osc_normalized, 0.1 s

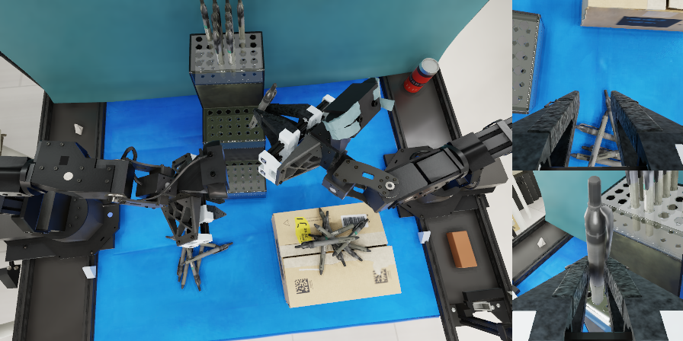R 63 -16 393, 74 65 -16, 63 -76 -19, 8. L -53 75 252, -10 -54 -84, -99 -7 16, 22. Camera -146 18 779, 29 -3 -96, -11 -99 0

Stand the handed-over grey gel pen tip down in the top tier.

[0.039, -0.015, 0.012, -0.037, 0.012, -0.003, 1.00, -0.028, 0.016, -0.065, 0.075, 0.008, 0.012, 0.18]
